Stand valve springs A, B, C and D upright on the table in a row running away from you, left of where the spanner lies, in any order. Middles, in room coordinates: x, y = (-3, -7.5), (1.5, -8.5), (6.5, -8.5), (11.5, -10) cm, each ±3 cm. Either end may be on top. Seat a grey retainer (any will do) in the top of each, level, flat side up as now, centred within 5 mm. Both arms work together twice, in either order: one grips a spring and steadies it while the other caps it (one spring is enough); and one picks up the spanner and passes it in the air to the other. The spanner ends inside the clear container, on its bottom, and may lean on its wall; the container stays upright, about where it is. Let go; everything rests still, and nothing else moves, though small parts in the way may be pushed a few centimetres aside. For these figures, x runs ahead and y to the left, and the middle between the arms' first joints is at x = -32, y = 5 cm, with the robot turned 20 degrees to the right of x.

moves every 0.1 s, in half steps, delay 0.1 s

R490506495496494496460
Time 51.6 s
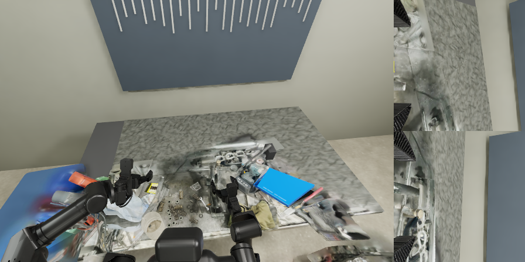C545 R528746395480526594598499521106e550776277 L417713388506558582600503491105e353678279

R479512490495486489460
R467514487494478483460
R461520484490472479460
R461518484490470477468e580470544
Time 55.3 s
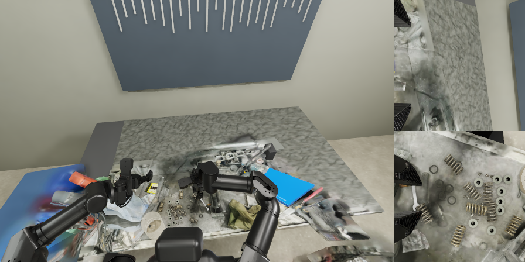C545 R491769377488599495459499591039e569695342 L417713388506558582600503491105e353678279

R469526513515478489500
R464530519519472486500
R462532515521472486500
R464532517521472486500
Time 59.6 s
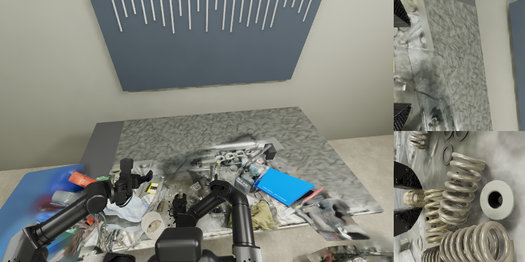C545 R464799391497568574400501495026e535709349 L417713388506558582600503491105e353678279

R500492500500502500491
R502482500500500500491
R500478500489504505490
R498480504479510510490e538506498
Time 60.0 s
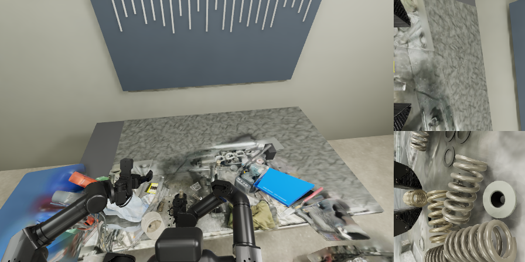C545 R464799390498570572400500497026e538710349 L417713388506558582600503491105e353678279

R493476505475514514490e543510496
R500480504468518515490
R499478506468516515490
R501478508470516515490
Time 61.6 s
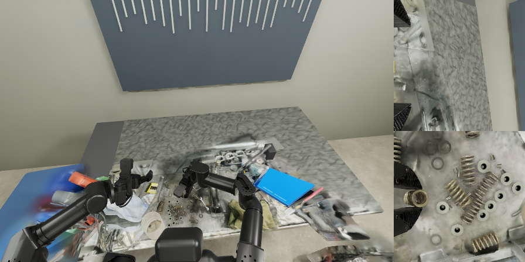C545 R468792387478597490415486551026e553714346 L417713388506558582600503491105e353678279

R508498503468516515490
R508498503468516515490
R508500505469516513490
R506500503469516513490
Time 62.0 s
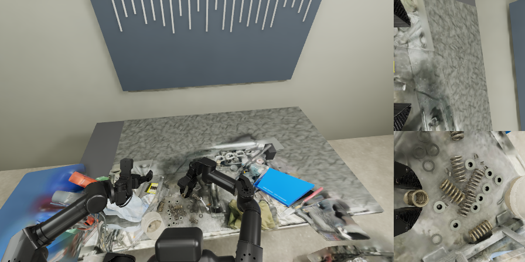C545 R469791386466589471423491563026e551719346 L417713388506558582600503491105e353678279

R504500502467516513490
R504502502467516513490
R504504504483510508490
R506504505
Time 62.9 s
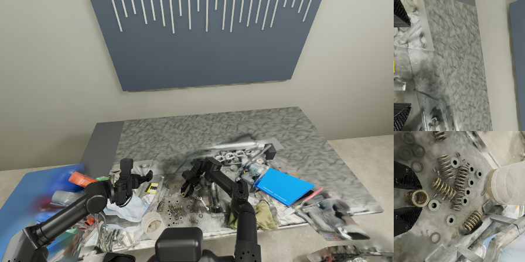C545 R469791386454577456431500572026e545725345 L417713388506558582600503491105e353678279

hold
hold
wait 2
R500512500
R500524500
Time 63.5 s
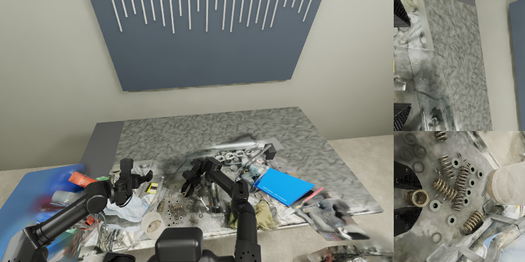C545 R470791386454577456431500572026e545725345 L417713388506558582600503491105e353678279

R500526498
R500520500
R500514500
R500510500
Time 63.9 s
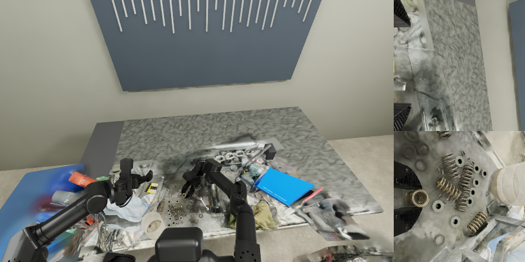C545 R470795386454577456431500572026e543727345 L417713388506558582600503491105e353678279

R500506500500500500514
R500502500500500500512
R500500500500500500510
hold
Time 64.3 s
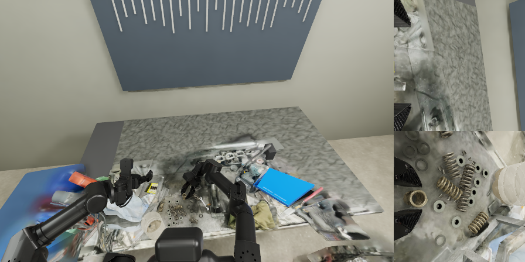C545 R470796386454577456431500572035e543727345 L417713388506558582600503491105e353678279

R500490500
R500480500
R502470502510490501500
R502468502518480502500
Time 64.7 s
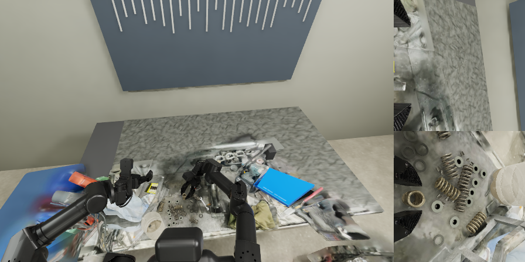C545 R470794386454577456430499571037e544726345 L417713388506558582600503491105e353678279

R500466500524476504500
R502464498526474504500
R503468490528472505500
R500474482528472505500
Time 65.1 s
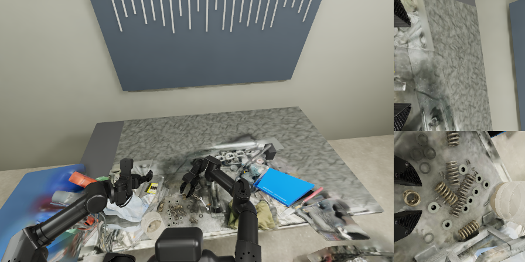C545 R470788386459583462419486557037e548722345 L417713388506558582600503491105e353678279

R501486472526472504500
R501494470526472504500
R503500468526472504500
R503502470528472505500
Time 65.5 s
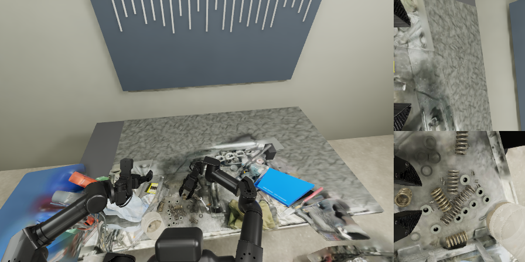C545 R470786380463588471410474535037e555720345 L417713388506558582600503491105e353678279

R501504470528472505500
R501504470526470504500
R501504472526470504500
R500504474526472504500
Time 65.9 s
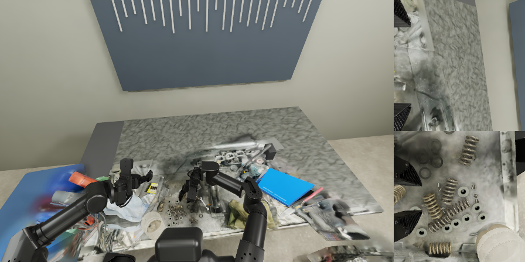C545 R470787375465592482406467510037e561718343 L417713388506558582600503491105e353678279

R500504474526472506500
R500502476526472506500
R502502476526474504500
R500502476526472504500
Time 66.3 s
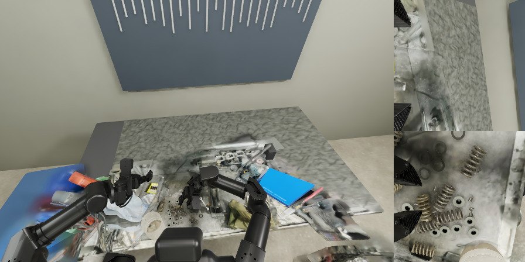C545 R470788371465593493408464484037e565718342 L417713388506558582600503491105e353678279

R498502476524472504500
R498502478524472504500
R500502478526472506500
R500502478526472506500
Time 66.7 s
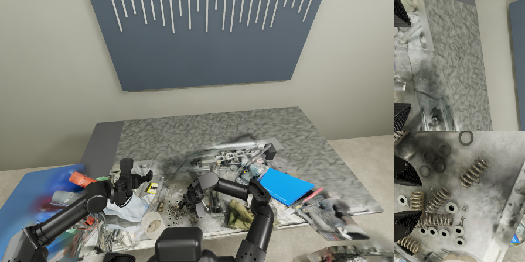C545 R470789367462592504415467459037e569718340 L417713388506558582600503491105e353678279

R500502480526472504500
R498502480526472504500
R500502482524472504500
R500502482524472506500
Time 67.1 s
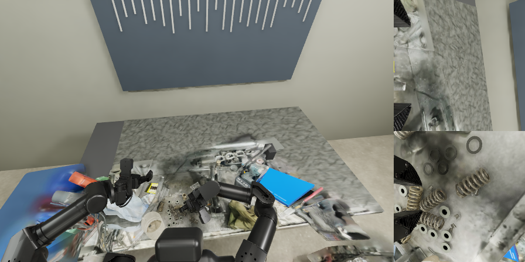C545 R469790363457589513427475437037e573719338 L417713388506558582600503491105e353678279

R499500486526474506500
R501500484526474504500
R499500484524472504500
R499500486524472504500
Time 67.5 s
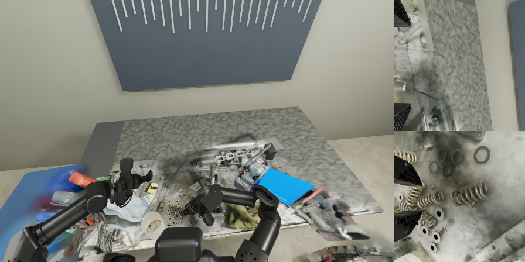C545 R469790361451584521442486420037e577719335 L417713388506558582600503491105e353678279

R501500490526472504500
R501502490524472504500
R503502490512484501500
R503502492e505510492
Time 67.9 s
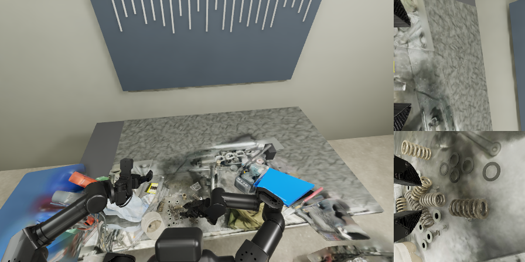C545 R469790361444579525459500409037e581720332 L417713388506558582600503491105e353678279

Re503510494
hold
hold
hold
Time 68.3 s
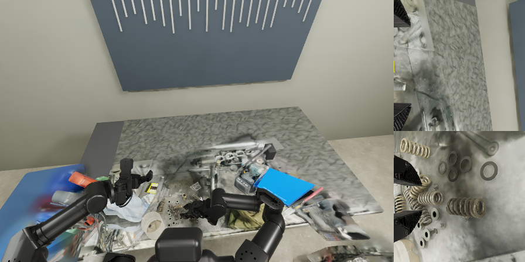C545 R469790360444579525460500409037e581721331 L417713388506558582600503491105e353678279

R498524500500498502500
R498550500502494502500
R503552494
R503536494
R500520498
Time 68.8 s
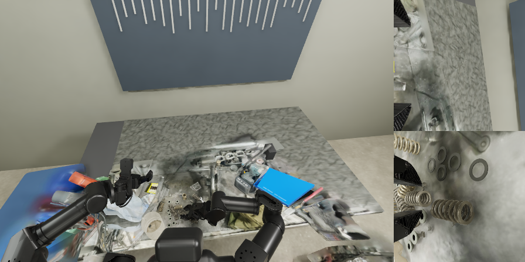C545 R469798360442578524462501407037e581724330 L417713388506558582600503491105e353678279

R500514496
R500508498498500500478
R500504498498500500478
R500502500498500500484
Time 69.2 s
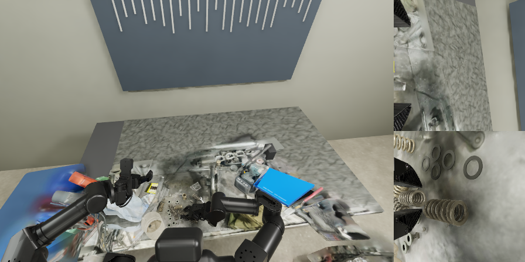C545 R469800360442578524462500407029e581725330 L417713388506558582600503491105e353678279

R500502500500500500491
R500492498500502498490
R500482498498502498490
R498478500496512496490
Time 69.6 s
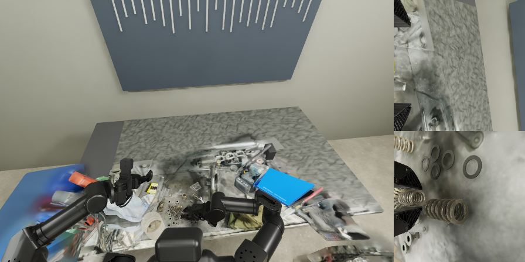C545 R469799360443579524461500408026e581725331 L417713388506558582600503491105e353678279

R499480506497524492490
R498484504495528487490
R497484506493532487490
R495482506493534489490
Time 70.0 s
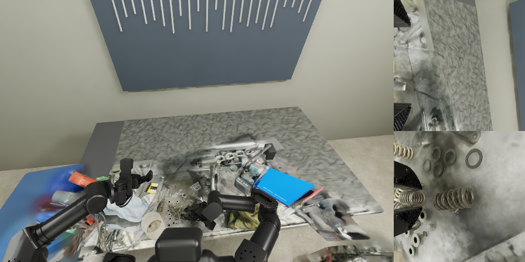C545 R470796359455584530445500416026e576725334 L417713388506558582600503491105e353678279

R497484506491534489490
R498486504489534489490
R497484508489536489490
R497486506489534491490
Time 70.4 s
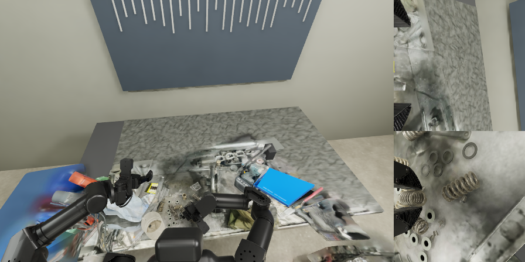C545 R470793360471590533425500433026e569726338 L417713388506558582600503491105e353678279

R497488508489534491490
R499488508487536493490
R497488510487536493490
R499490510486534495490
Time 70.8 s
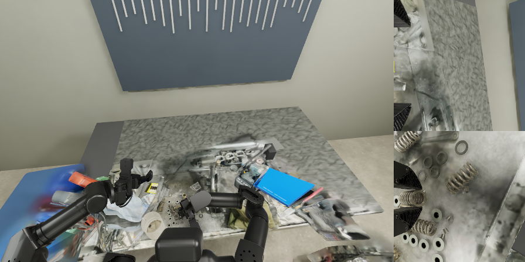C545 R471791361486594529411501455026e563727340 L417713388506558582600503491105e353678279

R497492510486534497490
R499494510484536497490
R497494510484536497490
R499496512484536499490e483478512
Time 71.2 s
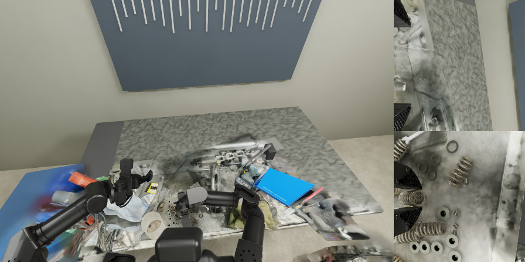C545 R471790363496598521402500479026e558728341 L417713388506558582600503491105e353678279

R499496510484536499490e489470515
R505494516486534497490
R501496512484534501490
R501498514484536503490
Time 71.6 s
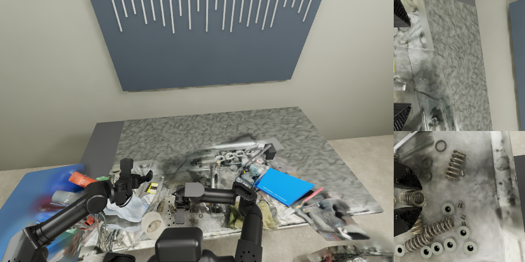C545 R471789364501600509400501505026e555725343 L417713388506558582600503491105e353678279

R499500510484536503490e497480508
R499500510486536505490e499474508
R503496516488536503490
R503498512486536505490
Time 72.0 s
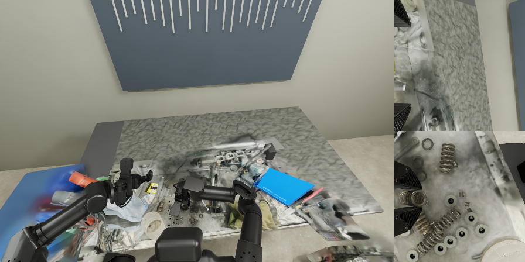C545 R471789366499600497405500531026e554723344 L417713388506558582600503491105e353678279

R501500510485536507490
R501500510485536509490e512492499
R501500510485536509490e514490499
R505498514489536509490
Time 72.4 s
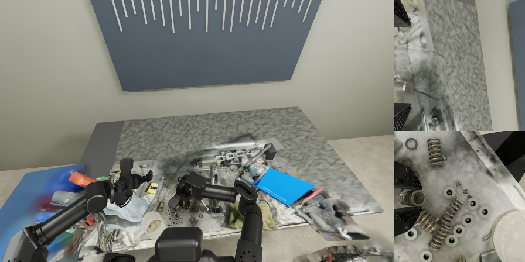C545 R470789367492599487416501554026e555724343 L417713388506558582600503491105e353678279

R501500512489536511490
R501502508489536511490
R499500508489536513490
R499500506489536513490
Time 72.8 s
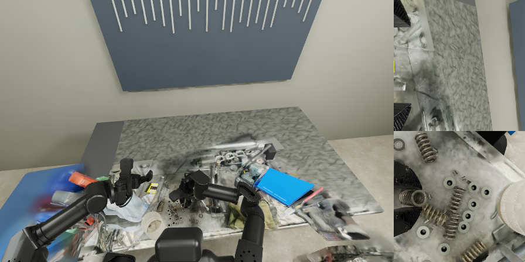C545 R471789369481597483433500574026e558726342 L417713388506558582600503491105e353678279

R499500506491536513490
R500498504491534515490
R499498506490534517490
R501500508493536515490
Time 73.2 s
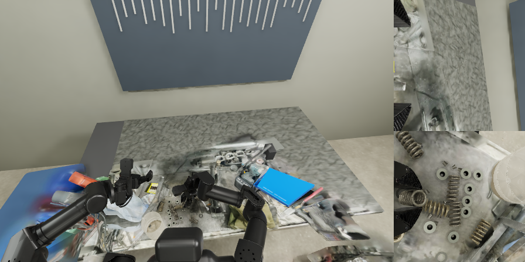C545 R470789371467593483454500589026e562731338 L417713388506558582600503491105e353678279

R500500504495536516490
R500498502494536518490
R500500504494536518490
R502500504496536518490
